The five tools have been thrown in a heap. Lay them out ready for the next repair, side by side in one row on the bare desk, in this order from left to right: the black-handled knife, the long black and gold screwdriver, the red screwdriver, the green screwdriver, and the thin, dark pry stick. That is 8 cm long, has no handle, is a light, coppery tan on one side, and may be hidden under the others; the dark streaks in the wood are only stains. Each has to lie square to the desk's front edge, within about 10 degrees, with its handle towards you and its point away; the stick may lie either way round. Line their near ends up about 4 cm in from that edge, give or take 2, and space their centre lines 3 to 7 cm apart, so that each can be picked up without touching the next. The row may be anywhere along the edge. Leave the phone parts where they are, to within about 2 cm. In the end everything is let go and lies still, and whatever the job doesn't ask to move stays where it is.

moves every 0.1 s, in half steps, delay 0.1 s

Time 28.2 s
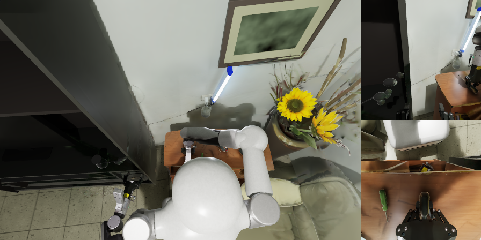C561 R505806349500600494400500506021e570701330 L428772311519524595598499480069e441723180

R499508498
R499506498498500501514
R501504498498500501509
R501502498498500501507e496492499
Re496490499
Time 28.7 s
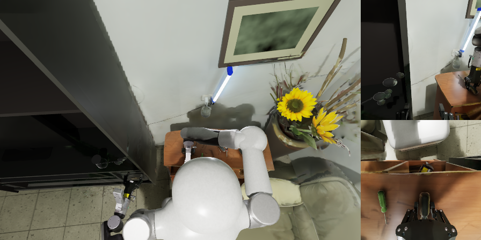C561 R505807349499600493400500507029e570702330 L428772311519524595598499480069e441723180

hold
hold
R500488500
R500476500
R499466504
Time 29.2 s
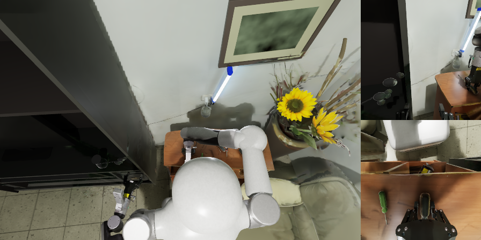C561 R505805349500600492400501506029e570700330 L428772311519524595598499480069e441723180

R499468504
R499470504
R501470504
R501478504e499476498
R499490504e496482499
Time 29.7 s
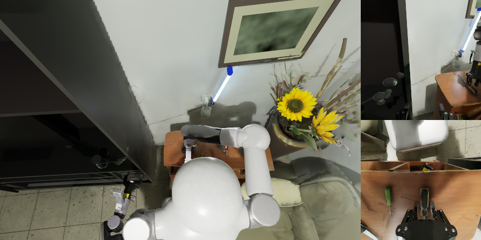C561 R505799349500600492400500506029e571696330 L428772311519524595598499480069e441723180

R499496504
hold
hold
hold
hold
hold
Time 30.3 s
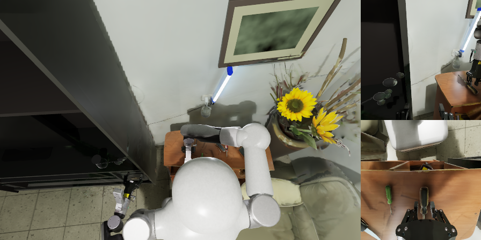C561 R505798349500600493400500506029e573695330 L428772311519524595598499480069e441723180

hold
R511500510e510500499
R544500532e535502499
R588498557499500504500e569506496
R633500572497502505500e598512488
R671502572495504503500e614514478
R694506560494506500500e617516467
